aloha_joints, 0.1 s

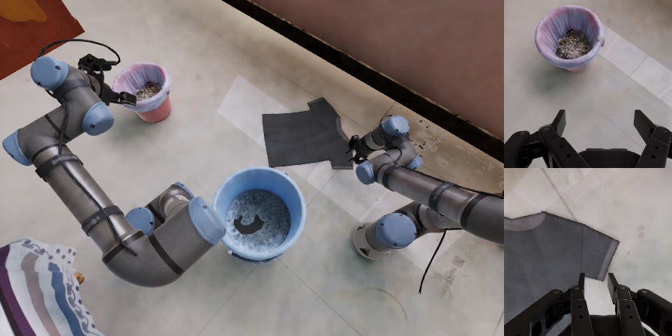R joints -64 -78 -145 -36 95 99, 360 -387 94, 13 18 -97, -94 -27 -18, 32. L joints -46 -54 -111 -85 71 40, 374 507 426, 46 -1 -89, -1 -100 1, 88. Camera -203 29 1126, 43 2 -90, 3 -100 -1
[-0.800, -0.950, -1.933, -1.483, 1.236, 0.704, 1.00, -1.110, -1.357, -2.524, -0.628, 1.666, 1.735, 0.37]

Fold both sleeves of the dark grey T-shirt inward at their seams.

[-0.800, -0.950, -1.933, -1.483, 1.236, 0.704, 1.00, -0.956, -1.340, -2.465, -0.855, 1.575, 2.072, 0.37]
